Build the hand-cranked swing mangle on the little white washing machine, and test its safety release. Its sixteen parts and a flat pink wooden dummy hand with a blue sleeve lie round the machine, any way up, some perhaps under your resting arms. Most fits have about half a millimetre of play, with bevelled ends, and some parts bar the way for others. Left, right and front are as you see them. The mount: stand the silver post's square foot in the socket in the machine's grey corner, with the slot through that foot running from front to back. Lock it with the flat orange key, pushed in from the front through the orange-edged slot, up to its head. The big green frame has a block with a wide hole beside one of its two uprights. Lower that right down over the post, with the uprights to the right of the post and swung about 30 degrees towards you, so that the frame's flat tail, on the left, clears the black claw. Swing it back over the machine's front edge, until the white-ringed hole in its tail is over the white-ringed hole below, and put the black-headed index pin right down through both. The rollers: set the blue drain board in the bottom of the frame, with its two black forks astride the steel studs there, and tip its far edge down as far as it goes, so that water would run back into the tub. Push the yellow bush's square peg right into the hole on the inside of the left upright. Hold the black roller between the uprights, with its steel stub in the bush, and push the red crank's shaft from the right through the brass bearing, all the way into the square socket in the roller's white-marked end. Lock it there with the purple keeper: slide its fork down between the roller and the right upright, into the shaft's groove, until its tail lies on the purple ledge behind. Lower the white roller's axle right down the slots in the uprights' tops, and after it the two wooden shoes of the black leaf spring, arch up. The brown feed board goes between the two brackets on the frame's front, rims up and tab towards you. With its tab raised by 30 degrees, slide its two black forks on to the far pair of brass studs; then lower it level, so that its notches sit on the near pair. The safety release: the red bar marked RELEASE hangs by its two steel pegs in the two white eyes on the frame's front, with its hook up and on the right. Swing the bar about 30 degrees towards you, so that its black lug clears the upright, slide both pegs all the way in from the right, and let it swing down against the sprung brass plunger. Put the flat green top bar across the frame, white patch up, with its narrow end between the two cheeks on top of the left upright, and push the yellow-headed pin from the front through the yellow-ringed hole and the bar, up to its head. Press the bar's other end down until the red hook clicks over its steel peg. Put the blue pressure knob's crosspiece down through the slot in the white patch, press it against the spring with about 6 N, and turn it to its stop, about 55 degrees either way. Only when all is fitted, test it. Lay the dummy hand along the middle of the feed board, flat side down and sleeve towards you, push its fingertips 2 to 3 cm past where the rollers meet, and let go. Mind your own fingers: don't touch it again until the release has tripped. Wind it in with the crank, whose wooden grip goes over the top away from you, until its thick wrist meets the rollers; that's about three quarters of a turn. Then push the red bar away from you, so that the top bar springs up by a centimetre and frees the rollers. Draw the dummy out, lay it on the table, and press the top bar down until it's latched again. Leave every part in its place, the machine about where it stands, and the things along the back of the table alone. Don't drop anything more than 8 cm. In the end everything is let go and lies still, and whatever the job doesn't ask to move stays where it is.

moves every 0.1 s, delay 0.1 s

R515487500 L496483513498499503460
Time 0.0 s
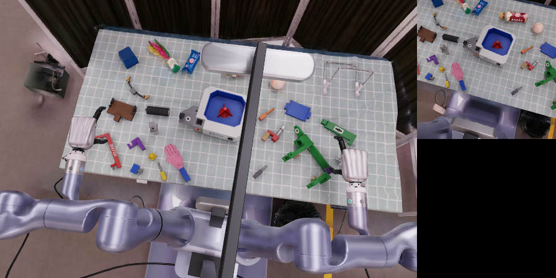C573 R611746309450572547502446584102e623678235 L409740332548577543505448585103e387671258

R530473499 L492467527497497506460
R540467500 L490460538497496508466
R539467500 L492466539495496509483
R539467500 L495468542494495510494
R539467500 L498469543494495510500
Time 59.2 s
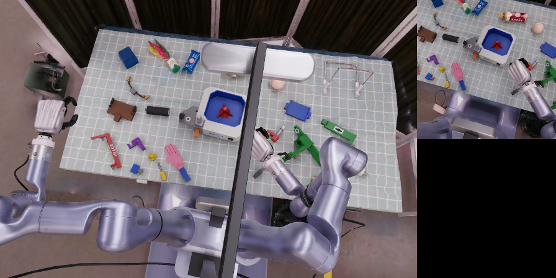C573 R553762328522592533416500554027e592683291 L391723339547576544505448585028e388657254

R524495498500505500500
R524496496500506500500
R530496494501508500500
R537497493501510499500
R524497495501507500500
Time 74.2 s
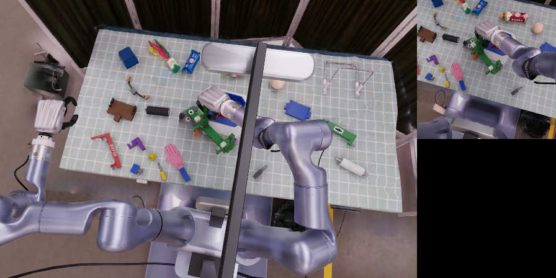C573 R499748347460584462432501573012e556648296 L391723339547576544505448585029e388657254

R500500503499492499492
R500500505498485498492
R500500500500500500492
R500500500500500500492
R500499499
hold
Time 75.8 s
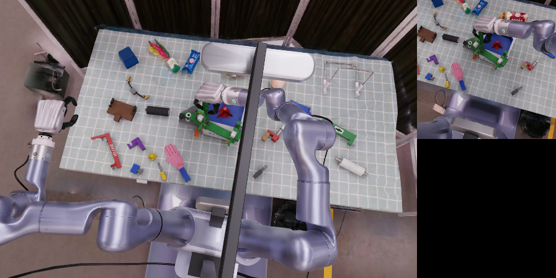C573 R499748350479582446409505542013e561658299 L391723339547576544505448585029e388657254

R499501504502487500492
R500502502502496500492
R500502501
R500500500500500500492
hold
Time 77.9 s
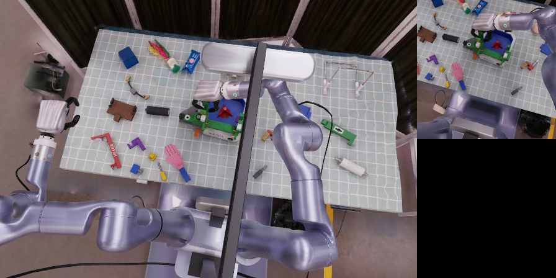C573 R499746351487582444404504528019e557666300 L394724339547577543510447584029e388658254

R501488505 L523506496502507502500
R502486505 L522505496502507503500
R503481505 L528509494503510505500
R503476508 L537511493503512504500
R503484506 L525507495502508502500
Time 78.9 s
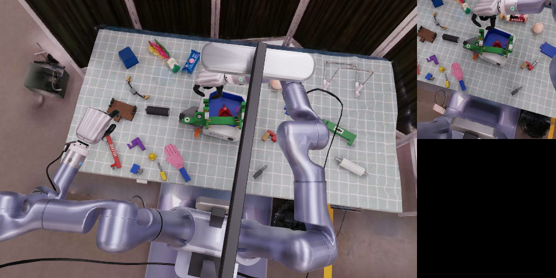C573 R501729356485583446404502529023e559657299 L423732333548580535543444571030e387668257

R529495492504509501500 L530510493503510504500
R537493490503513502500 L536512491503512504500
R525493493502509502500 L524508494501508503500
R526496493502509502500 L524508494501508503500
R531496491504510503500 L530510493503510505500
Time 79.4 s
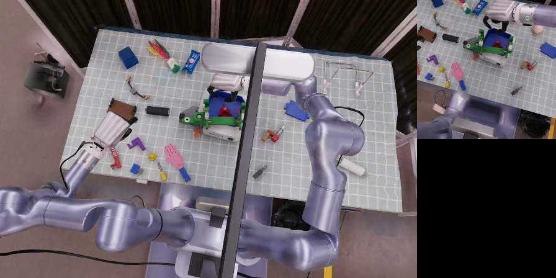C573 R513726352476586454409497541023e571643292 L437736330548582531557444560030e387672260

R539497490503512503500 L536512490503512505500
R526497493502508502500 L524508493502508503500
R525497492502508502500 L524508493502508503500
R530497490503509502500 L529511492503510504500
R538498489503512502500 L535512490503511504500
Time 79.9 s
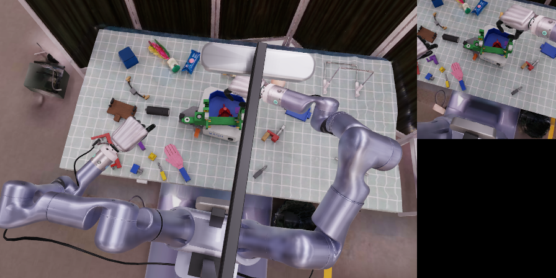C573 R528724347466587465417489555023e585638283 L452741326546585527572447545030e388676265

R526498493502508502500 L524509493501507503500
R525499492501508503500 L524508493501508503500
R530498490504508502500 L529511491503510505500
R537499488503511503500 L535512489503512505500
R524498492502507502500 L523508492501508503500
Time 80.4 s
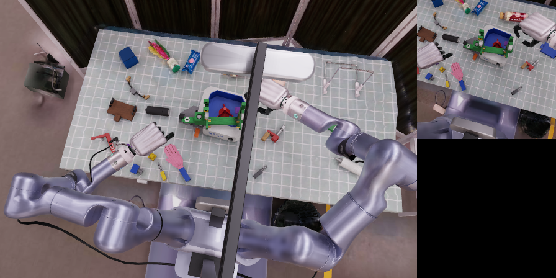C573 R542723344459588476426483565023e595636275 L465746323543587524581451532030e390680270

R524499492502507502500 L522508493502508503500
R530499489504508502500 L528512491503510504500
R538500487503511503500 L534513489503512505500
R525500491502507502500 L522509493502508503500
R524500491502507501500 L522508492502508503500
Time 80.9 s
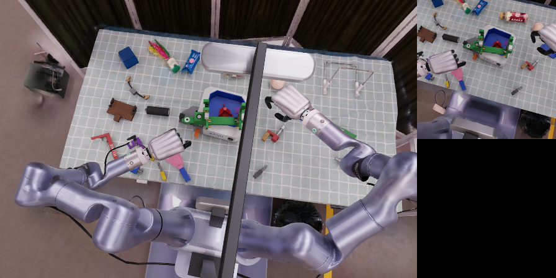C573 R556722339452587487437476574023e601636268 L478751319541589521588455516030e393683277

R530500489503508502500 L527512490503510505500
R538501487503510503500 L533513488503512505500
R524501491502506501500 L521508492502508503500
R523501490502506501500 L521508492502508503500
R529500488504507502500 L527512491503510504500
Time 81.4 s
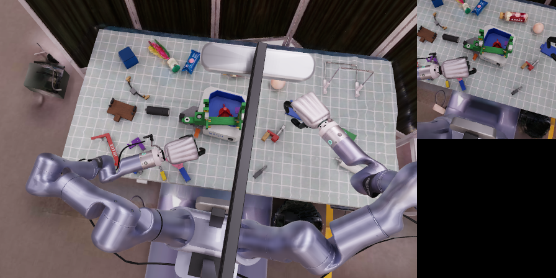C573 R569722335449586498447470580023e606637262 L490756315538591519592461500030e398686283

R537503486503510502500 L533514489503512505500
R523502490502506502500 L521509493502507504500
R522502490502506502500 L520508493503507503500
R528502488503507502500 L526511491503510504500
R536504485503509502500 L532513489503512505500e525505524
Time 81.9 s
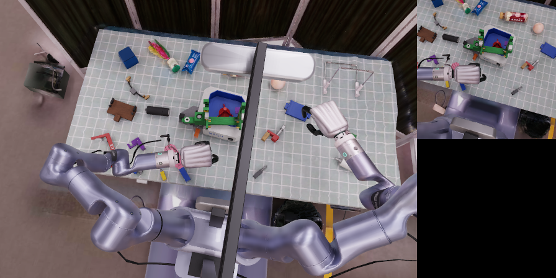C573 R583722330446583510459464584023e610640258 L503762311534592517594469484030e404689291

R523503489502505501500 L520508493502508503500
R522503489502505501500 L519509493502508503500
R527502487503507502500 L525512492503510505500
R535505484502509503500 L531513488503512505500
R522504489501506502500 L520508493502507503500
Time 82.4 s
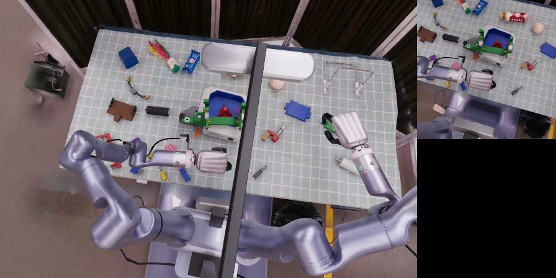C573 R597722325445581521471458586023e614644254 L515767307530594516591477466030e415691300

R522504489502506501500 L520509493503507503500
R527503487503507502500 L525512491503510504500
R535505484503508502500 L530512488503512505500
R522504489502505501500 L519508492503508504500
R521505489502505501500 L519509492503508503500
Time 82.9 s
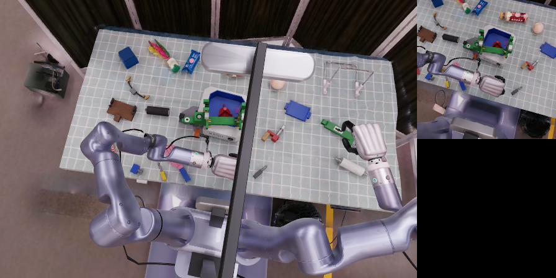C573 R611723319446578532483453587023e618650249 L527772303526595516586485451030e429692307

R527504487503507502500 L524513492503510504500
R532505484502508502500 L527512489503512505500
R520504489501505501500 L518508492502508503500
R517504491502504501500 L508504496501504501500
R515504491502504502500 L501502498
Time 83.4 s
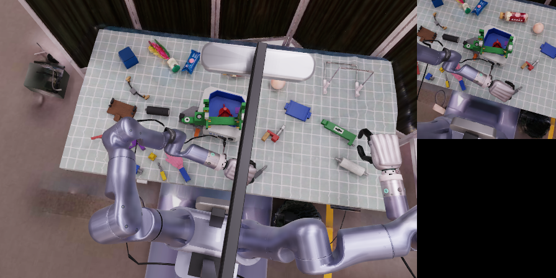C573 R623725314448575541494449586023e620655246 L537777300522596517579492439030e443692311

R516505491501504501500
R512503493501503501500
R509503494
R507503495500501500500
R506502496501502500500
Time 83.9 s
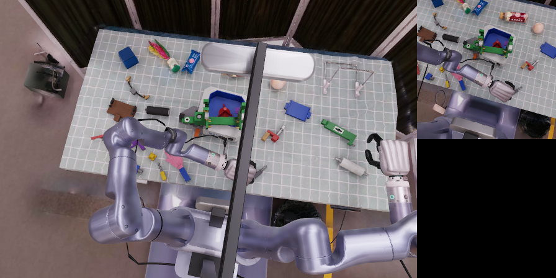C573 R630726311449573545499447585023e622659243 L537777300522596517579493439030e444692311

R506502496
R505503496500501501500
R506502496500501501500
R504502497
R502502498
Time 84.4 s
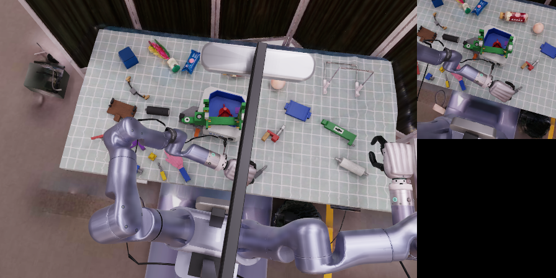C573 R633726309449572548502446584023e622661242 L537777300522596517579493439030e444692311

hold
hold
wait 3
L513507496502504503500
L524514492503509505500
L523512491503509504500
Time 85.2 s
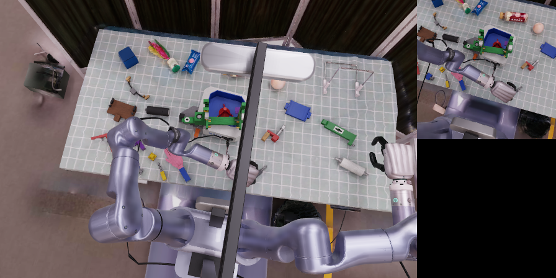C573 R633727309449572548502446584023e622661242 L540779299520597517576495436030e448692311

L517513495503507502500
L514515497502505502500
L511513497502504502500
L507511498501502500496
L503511501
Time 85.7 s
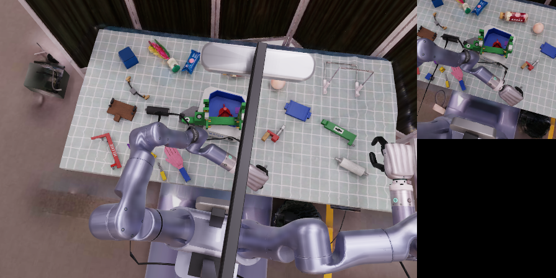C573 R633727309449572547502446584023e622661242 L548786297518597519570501428030e462695309

L501510501
L501508501
L501505500
L501505500
L501506501
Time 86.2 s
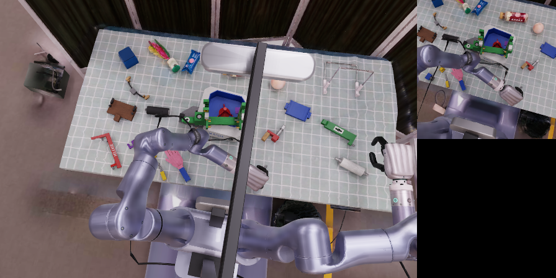C573 R633727309449572547502446584023e622661242 L549790298518597519570501428030e464700307

L501507501
L500505500
L500502500
hold
L499500500500500500472
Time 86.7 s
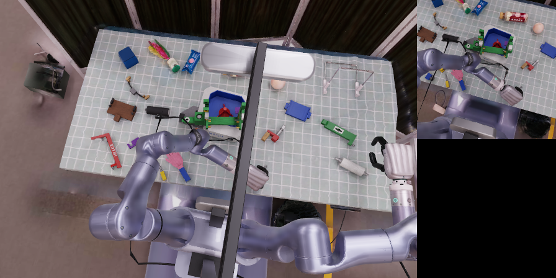C573 R633727309449572547502446584023e622661242 L550792298518597519570501428030e465702305

L499501500500500500472
L500500501500500500491
L500500501500500501491
L500500500500500501491
L499500501
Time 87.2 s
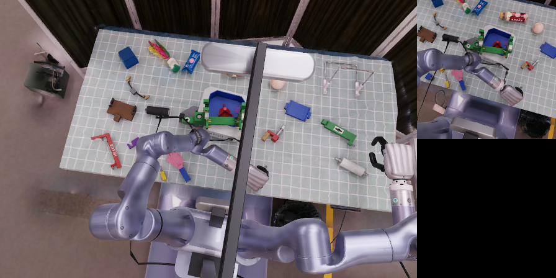C573 R633727309449572547502446584023e622661242 L550792297518597518569501428015e466702305

L499501503
L499501503
hold
hold
hold
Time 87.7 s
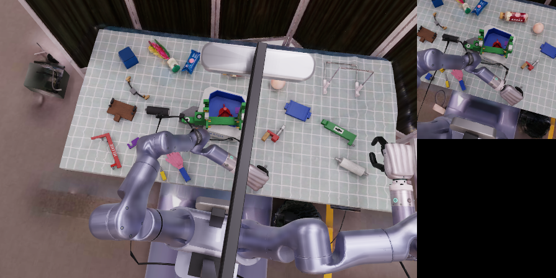C573 R633727309449572547502446584023e622661242 L550792298518597518569501428015e465701306

L500485500
L500470500
L498470491499498499491
L493481479498496499491
L492488476497497499491
L487489485492492498491
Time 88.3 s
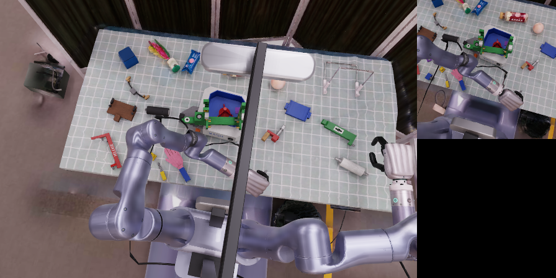C573 R633727309449572547502446584023e622661242 L547782290518597516570499429015e458694310

L480490488488487497491
L477490493486486497491
L478490500485486497491
L479490505486486496491
L478490505485486496491
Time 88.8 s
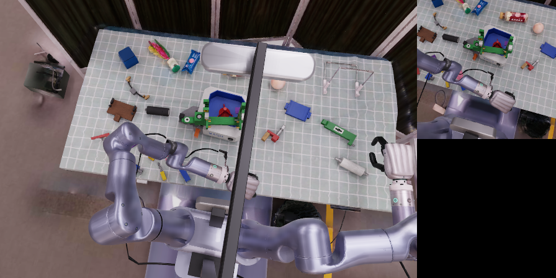C573 R633727309449572547502446584023e622661242 L538777285521598499583481447015e440698308

L479490508485486496491
L479490510486486496491
L479490510486486496491
L479490511486486497491
L479490513486486497491
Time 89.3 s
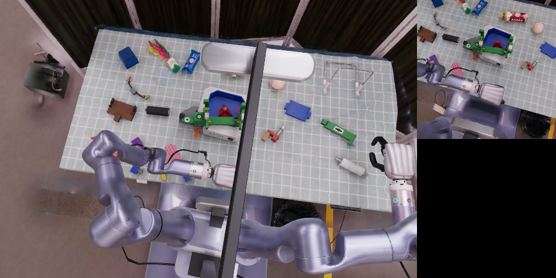C573 R633727309449572547502446584023e622661242 L527773288530593479590465475015e426700302

L479489514486486496491
L479490515486486496491
L479490516486486496491
L479490517486487496491
L479490517486487497491
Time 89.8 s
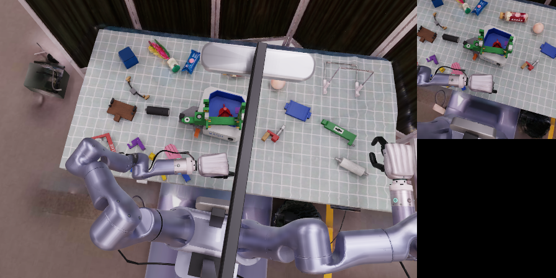C573 R633727309449572547502446584023e622661242 L516768295543583464590457508015e415699296

L479491519487486497491
L480490519486486497491
L480490519486486496491
L479490520487486496491
L479491521486486497491
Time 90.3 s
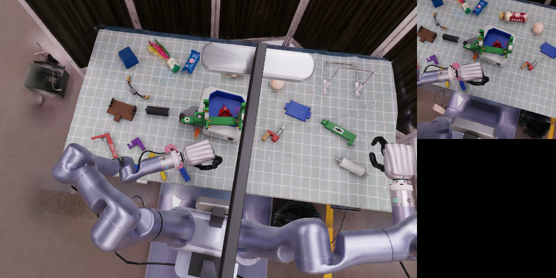C573 R633727309449572547502446584023e622661242 L506763303558569456581458540015e408696292

L479490522486487497491
L480490524487487497491
L480490525487486497491
L480490525487486497491
L479491526486486497491
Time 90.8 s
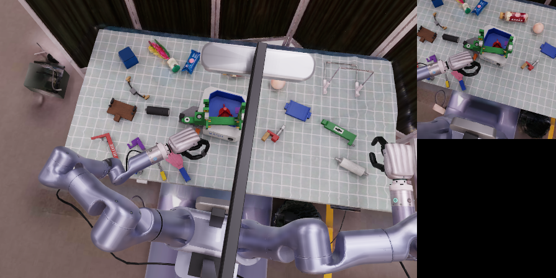C573 R633727309449572547502446584023e622661242 L496758314572553455566467567015e402690288

L480490529486486497491
L480490530487486497491
L481490532487487497491
L482491533487487497491
L489493522493492499491
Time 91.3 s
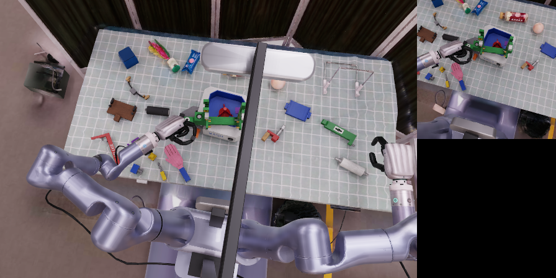C573 R633727309449572547502446584023e622661242 L486754328585537462546484588015e399683288

L491494522494493499491
L490493530491492498491
L489492534492491498491e506485511
L494495528496495499491
L497498522498497500491
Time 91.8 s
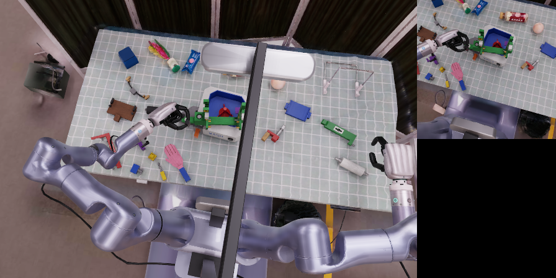C573 R633727309449572547502446584023e622661242 L482751341591529470533496594015e400677291

L498499519499498500491
L500497516
L501498513499499500491
L502498509
L500498509
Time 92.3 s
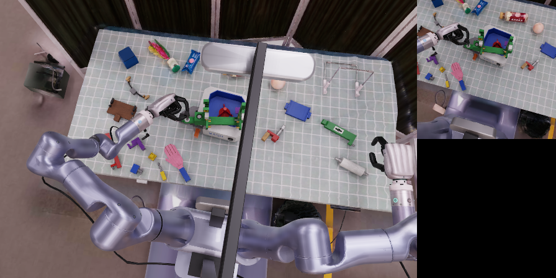C573 R633727309449572547502446584023e622661242 L481751349592528471530499595015e403675294

L499498510
L500498509500499500491
L501498508
L501498506
L501498503
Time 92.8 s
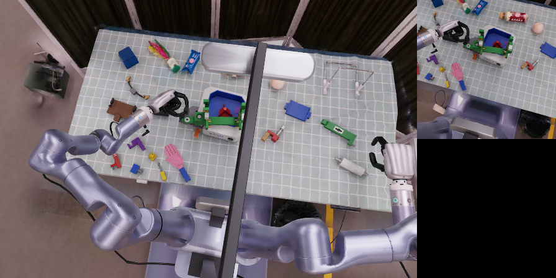C573 R633727309449572547502446584023e622661242 L481750352592528472529500596015e404675295

L501499501
hold
L501499501
L501499501
L501498501
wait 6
L500503500499500500491
L500506500
L500508499
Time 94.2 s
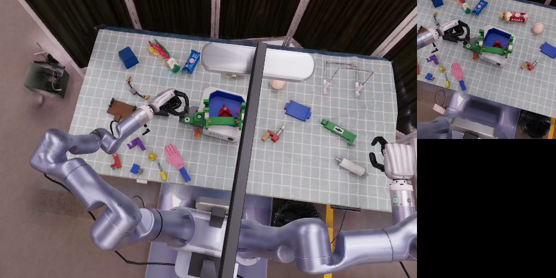C573 R633727309449572547502446584023e622661242 L481750353592528473528500596015e405675295

L500509498
L500507499499501500491
L500508499
L501508499
L501506498
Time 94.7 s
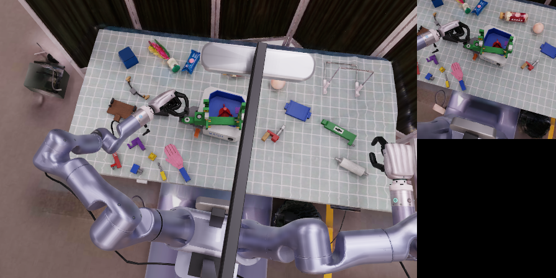C573 R633727309449572547502446584023e622661242 L481754353592528472529501596015e405678296

L500505498
L500506498
L500507498
L500507499
L500505499
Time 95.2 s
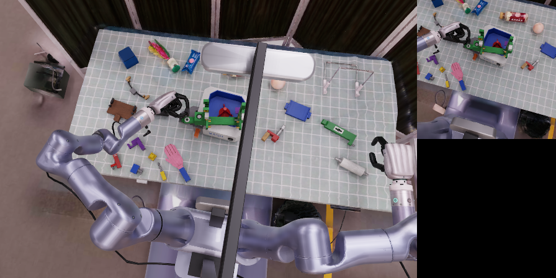C573 R633727309449572547502446584023e622661242 L481756353592528472529501596015e406680296

L500503498
L500501498
L500501498
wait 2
L500504499
L500507499
L500506499
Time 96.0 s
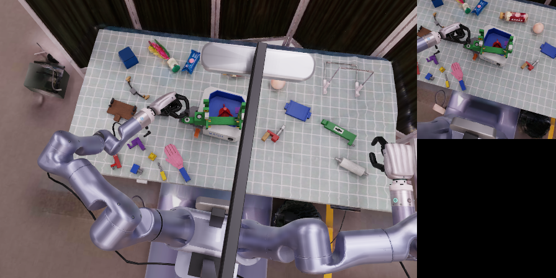C573 R633727309449572547502446584023e622661242 L481758353592528472529501596015e406681296

L500506499
L500507499
L500505499
L500505499
L500508499
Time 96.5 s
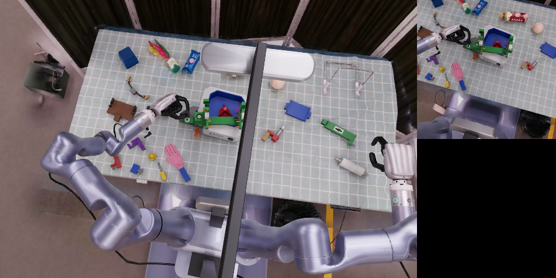C573 R633727309449572547502446584023e622661242 L481760353592527472529500596015e407684296

L500500500
L500500500500500500491
hold
hold
hold
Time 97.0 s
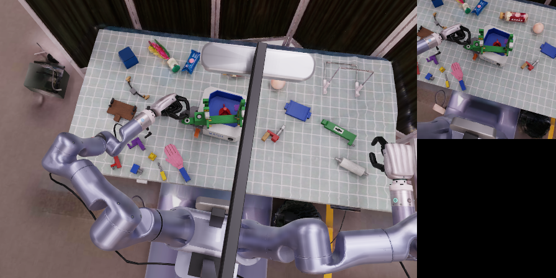C573 R633727309449572547502446584023e622661242 L481760353592527472529500596015e407684296

hold
hold
L500496500
L500493500
L499495501
L499498501
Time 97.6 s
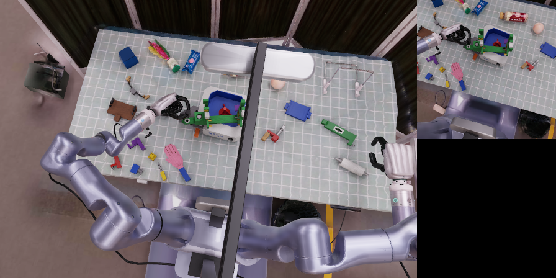C573 R633727309449572547502446584023e622661242 L481759353592526472530500596015e407684296

hold
hold
hold
hold
hold
hold
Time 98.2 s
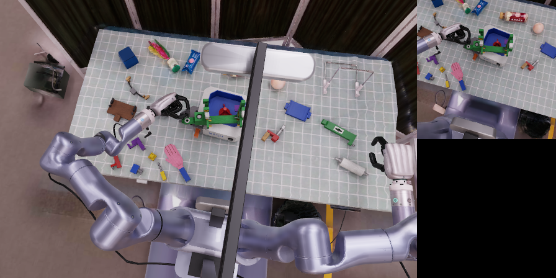C573 R633727309449572547502446584023e622661242 L481758353592527472529500596015e407683296

hold
L499502499
L499505497500501499491
L499507497
L501508497
L501507498
L500508498
L500509498
